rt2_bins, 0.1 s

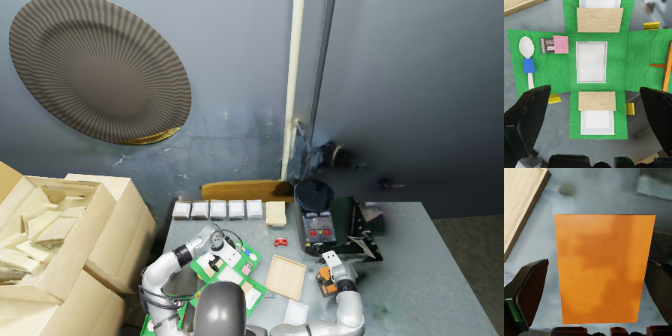R 221 -379 90, 19 3 -98, 21 -98 1, 81. L 269 30 189, -19 -21 -96, -74 67 0, 79. Camera -50 -46 1071, 66 -4 -75, -4 -100 1

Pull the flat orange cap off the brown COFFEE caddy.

0 128 128 139 130 126 130 1 128 128 128 128 128 128 6
